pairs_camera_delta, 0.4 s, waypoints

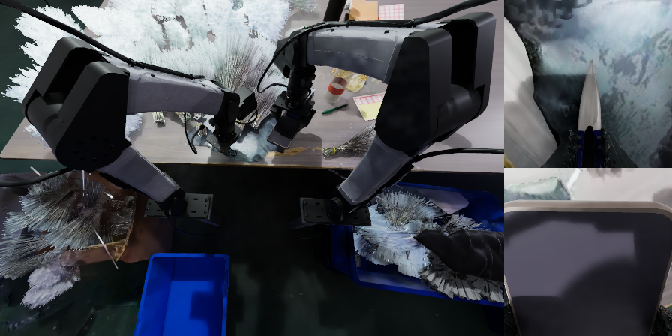R 126 -150 570, 3 44 90, 86 45 -25, 78. L -100 -81 614, -17 27 95, 62 -72 32, 17. Camera 553, -2 -38 -92

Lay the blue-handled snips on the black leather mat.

R: position x=-33 y=-1 z=+27 rotation rx=+3.0 ry=+1.2 rz=+4.1 grip=-41 | L: position x=-4 y=-6 z=-1 rotation rx=+2.1 ry=-1.6 rz=-0.4 grip=-17
